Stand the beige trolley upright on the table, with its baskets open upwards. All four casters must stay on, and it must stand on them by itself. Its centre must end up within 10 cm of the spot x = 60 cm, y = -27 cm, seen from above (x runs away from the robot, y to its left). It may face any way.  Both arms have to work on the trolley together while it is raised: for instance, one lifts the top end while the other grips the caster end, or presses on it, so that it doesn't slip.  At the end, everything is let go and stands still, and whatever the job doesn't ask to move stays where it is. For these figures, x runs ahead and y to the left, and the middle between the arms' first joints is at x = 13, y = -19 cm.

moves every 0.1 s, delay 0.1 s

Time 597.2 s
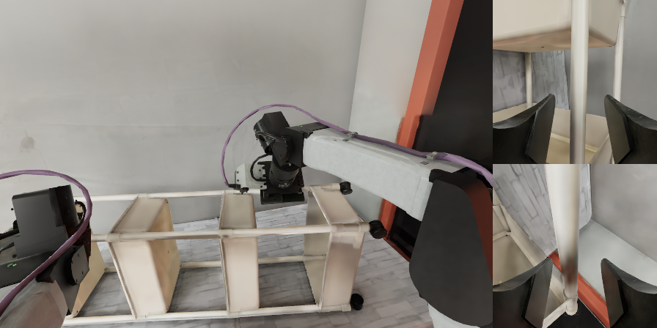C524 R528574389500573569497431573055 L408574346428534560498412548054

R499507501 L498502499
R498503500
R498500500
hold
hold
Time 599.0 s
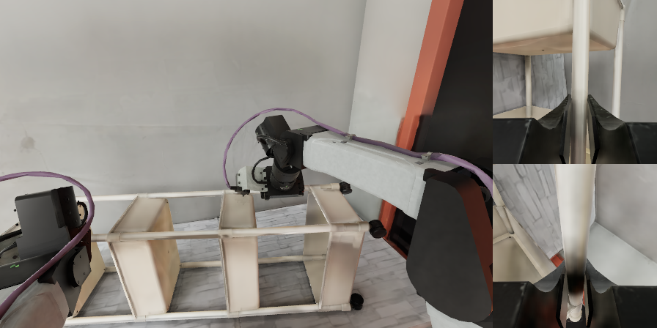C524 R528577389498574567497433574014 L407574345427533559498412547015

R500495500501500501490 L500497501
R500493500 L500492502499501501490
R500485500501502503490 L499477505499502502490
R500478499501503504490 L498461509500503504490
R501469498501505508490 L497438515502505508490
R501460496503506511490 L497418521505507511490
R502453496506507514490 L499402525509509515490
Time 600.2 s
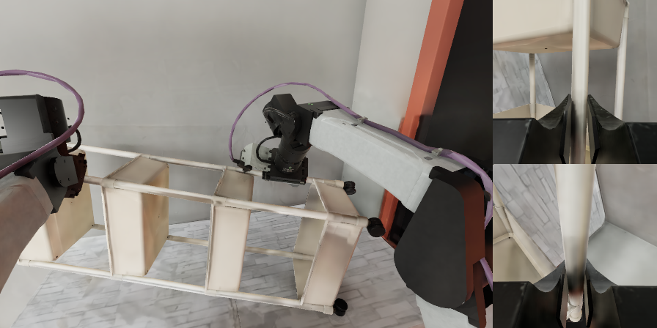C524 R530569389492576564519438576014 L408541361430527567521419554015

R514453486514512519490 L526388519519511520490
R516453485516513520490 L531385516520512520490
R516456487517513520490 L536387512521512520490
R514459489518513521490 L538389509522511520490
R514462491519513521490 L542392504523511520490
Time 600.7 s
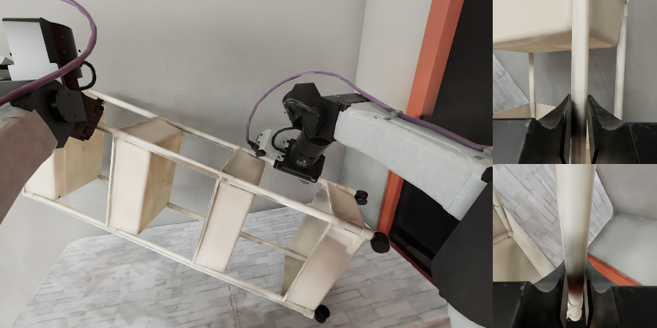C524 R537564383489571570541440568014 L419514371438509578545422544015

R514463491520513521490 L545393499524511520490
R515464492522513521490 L549393495526512520490
R515462494524513522490 L553392491528513519490
R515462495526514522490 L557394486531514518490
R515459498529514523490 L561393484534515517490
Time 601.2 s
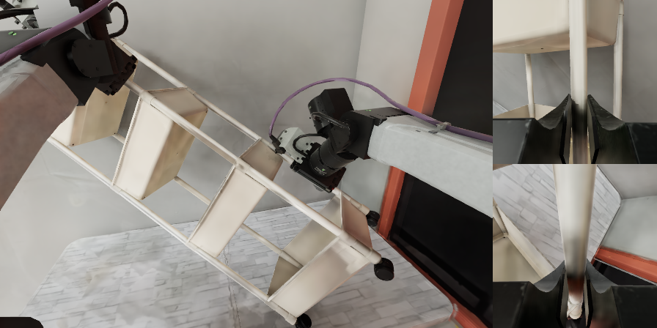C524 R544567377488564576561445556014 L439494376451492587568434532015

R516459500531515524490 L565395480536517516490
R517460501533516524490 L569397477536518516490
R517464503533517525490 L571405473536519516490
R518467504534518525490 L572413469536520517490
R519471507534519524490 L572423466536520517490
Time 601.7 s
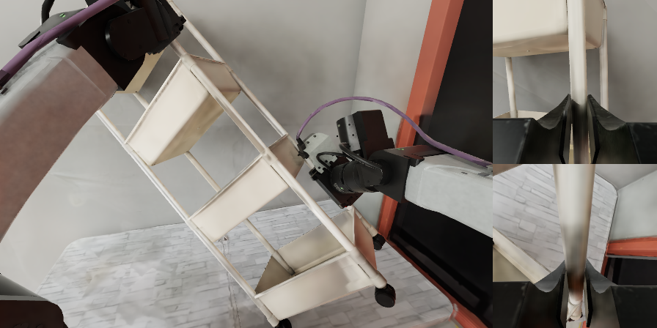C524 R552570373492548587580451534014 L466475376472468590583445506016

R520474508534519523490 L572431464535521517490
R521479510534520522490 L572442463534521516490
R523483510533520522490 L572451462534522516490
R523488511533521521490 L570460461533522515490
R524490511532521520490 L569467461533522514490
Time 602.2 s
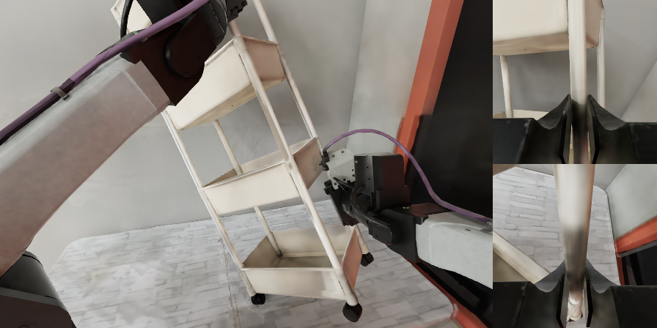C524 R558579374503527596594465507014 L496467370502447585591465476016

R524496514531522520490 L569477463532523514490
R524502518530522520490 L569486466531523515490
R523504519528522519490 L563492470529521514490
R523505516526521518490 L557497473526519512490
R521504512523519515490 L545500477523517510490
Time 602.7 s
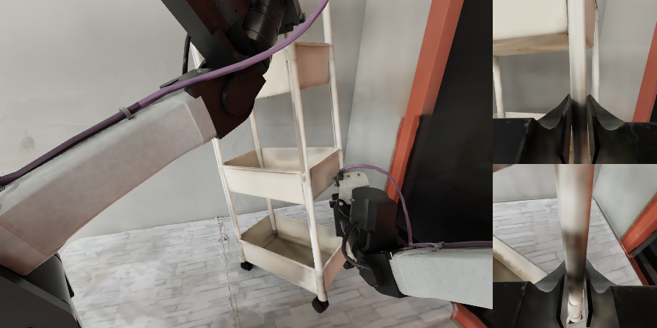C524 R563590381520509598597485481014 L522470365532434568586489450015

R518504508520516513490 L535502479521514508490
R515503503517513510490 L522503482517511505490
R512503500514510508490 L514504485515508503490
R509503496511508506490 L506504488512505501490
R507503494509506505490 L500504491510502500490
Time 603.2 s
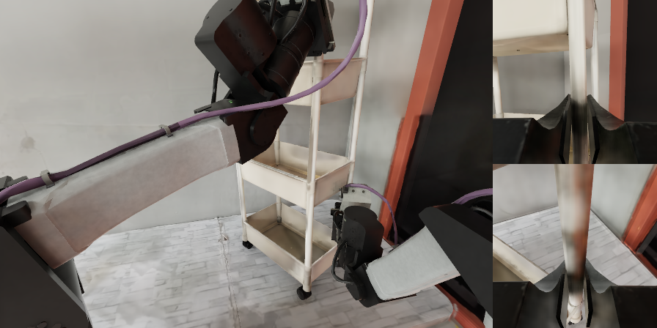C524 R566597385531499595595497469014 L534476361546429554578503437016

R506503493508505504490 L496504494507501500490
R507504493506504503490 L493505497505499500490
R506506492505504504490 L494507499504499501490
R506508492503504505490 L496508500503499502490
R505508492502504505490 L498507502502499503490
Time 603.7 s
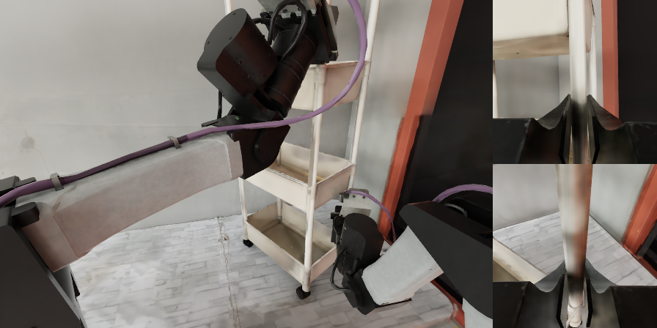C524 R566597386532494595595497468014 L533477358544425549577503436015

R505508492501504506490 L499507503501499504490
R505509492501504506490 L499506504501499504490
R505509492501504506490 L500506504501499504490
R505509492501504506490 L500506504501499504490
R505508493501504506490 L499507504501499504490
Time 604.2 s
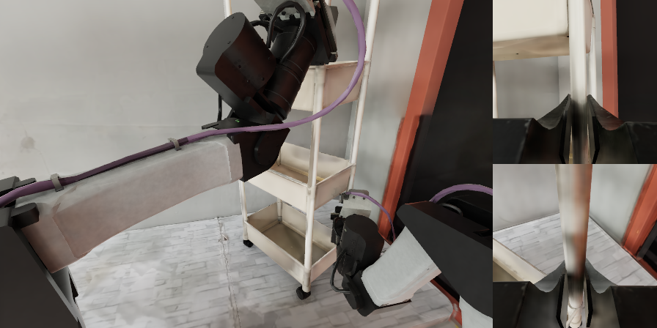C524 R566597385532493595595497468014 L533477358544425549577503436015

R505508493500504506490 L499506504501498504490
R505508493500503506490 L500506505500498504490
R505508494500503506490 L501506507500498504490
R505508494500503506490 L500505506500498504490
R505508495500503506490 L500504506500498503490
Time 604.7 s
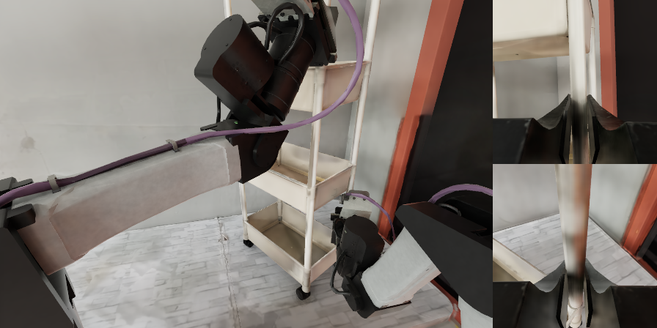C524 R566597385532492594595497468014 L533477357545424548576504435015

R505508495500503506490 L500504505500498503490
R505508495500503506490 L500504505500497503490
R505508495500503506490 L500504505500497503490
R505508495500503506490 L500504505500497503490
R503504497500503506540 L500502502500497503540
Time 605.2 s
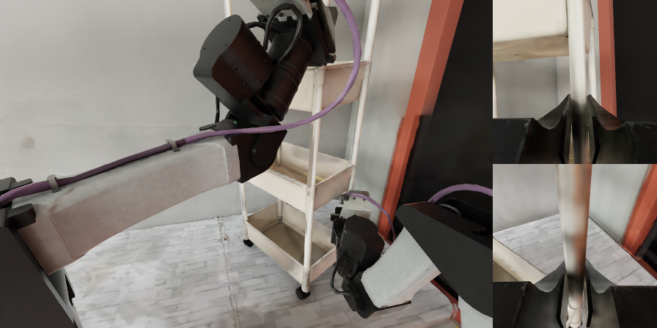C524 R566597385532492594595497468014 L533477357545424547576504435016

R500501500500503506540 L500500500500497502540
R500500500499503504533 L501499498499499500540
L502490487500504495535
R497498498 L498488482500506492530
R495497495 L496488479500507491515
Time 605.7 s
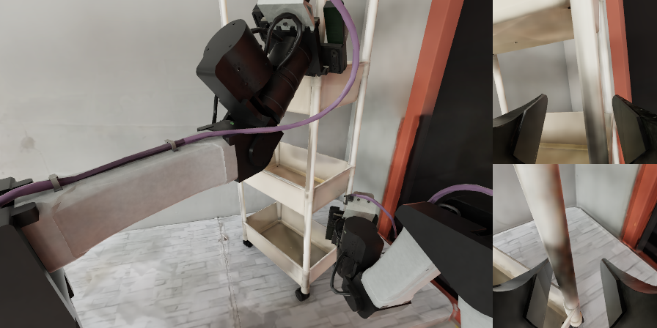C524 R568599384537494593593503463053 L533482362549430552580513442086

R490496485 L488492471500507491500
R486496475 L480490462501507489500
R483493466 L471486452502507487500
R484484464504499499500 L465480447504507485500
R487481466505500499500 L465477448504507484500
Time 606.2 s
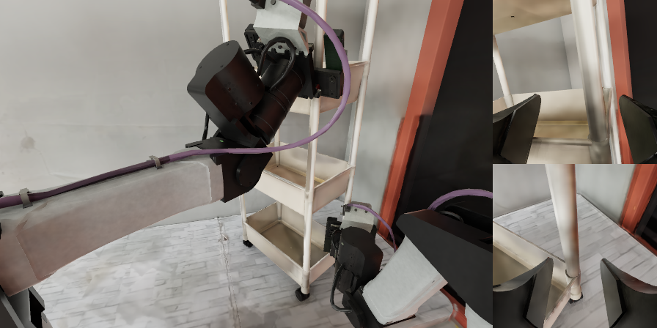C524 R563603375535499594594500465053 L528492358553436555580516442087

R489481470506501499500 L469476450505508483500
R494481481506501500500 L478473459505508483500
R497482490505501499500 L486472468504508483500
R500482496505501499500 L491470474504508484500
R499483497504500499500 L492471475503508484500
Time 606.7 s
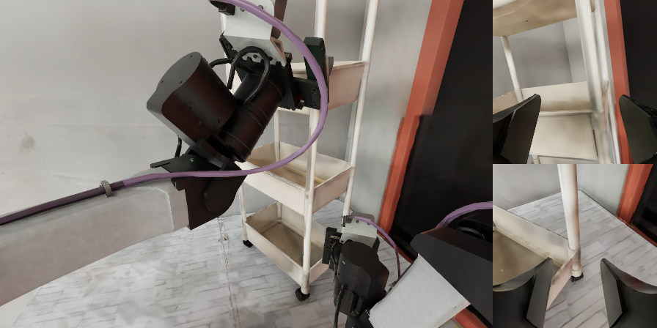C524 R561602368537498593593501464053 L522492351552434554580516442087

R498483498504499499500 L492471475503508484500
R497484498504499499500 L492471475503507484500
R497488498503499498500 L491473479503506485500
R498495499 L488475484502505486500
L488479489502503489500
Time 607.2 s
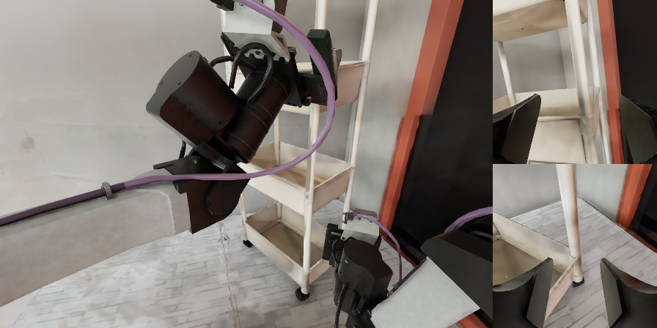C524 R561598367536494593593502464053 L523489347550430551578511439087

L491484492502502492500
L495489495501501496500
L498494498
L500498499
L502501501
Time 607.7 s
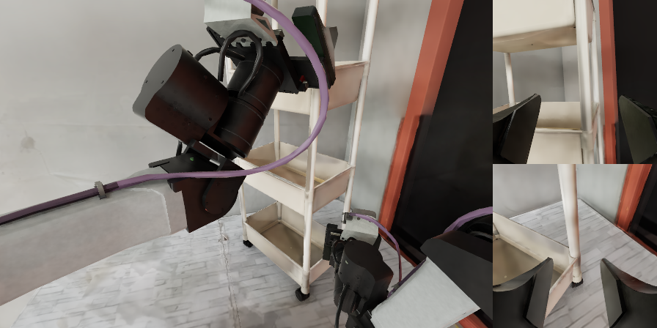C524 R561598367536494593593501464053 L520485345545425549578506437087

L503503501
L503503502
L503503502
L502503502
L503504502
L503504502
L503504502
L503504502
L502503502
L502502501
L501502501
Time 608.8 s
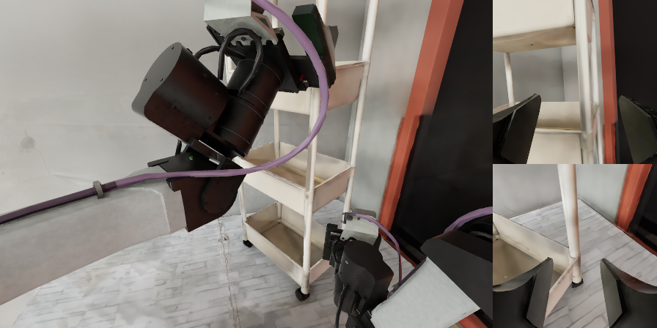C524 R561598367536494593593502464053 L521485345546426549578506437087

hold
hold
hold
hold
hold
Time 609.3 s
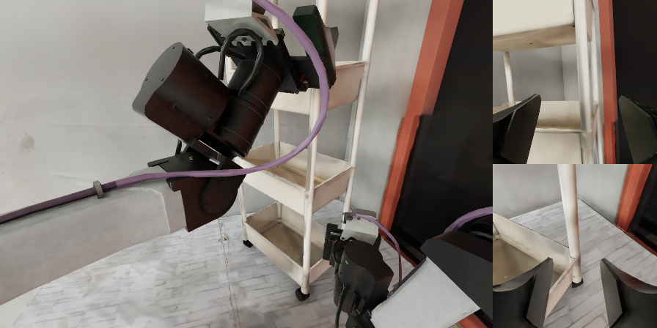C524 R561598367536494593593502464053 L521485345546426549578506437087

hold
hold
hold
hold
hold
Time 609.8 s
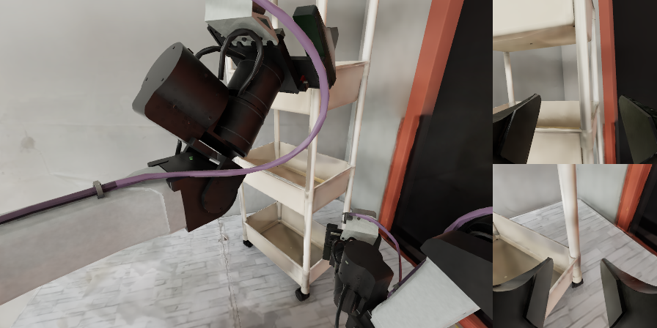C524 R561598367536494593593502464053 L521485345546426549578507437087

hold
hold
hold
hold
hold
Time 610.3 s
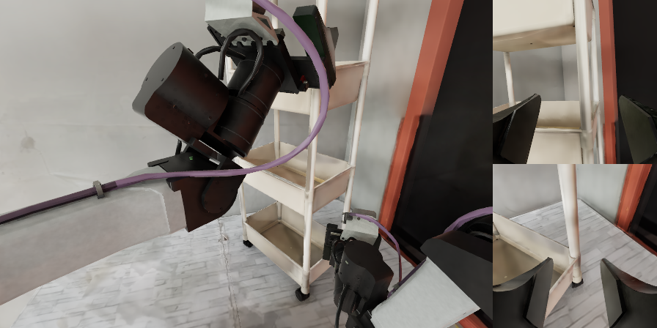C524 R561598367536494593593502464053 L521485345546426549578507437087

done
